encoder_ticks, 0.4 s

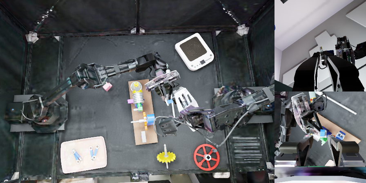R joints 22 -8 1 -29 93 -9, -24 -128 307, 41 23 -88, -76 -44 -47, 30. L joints 21 58 -44 -102 104 -49, 3 -101 240, -96 -15 25, 25 -85 46, 4. Camera -158 24 1053, 23 -1 -97, -4 -100 0
2293,1955,2055,1723,3101,1948,30,2282,2709,1551,888,3236,1496,4

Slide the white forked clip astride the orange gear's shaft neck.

2293,1955,2055,1723,3101,1948,30,2287,2712,1556,876,3241,1499,0
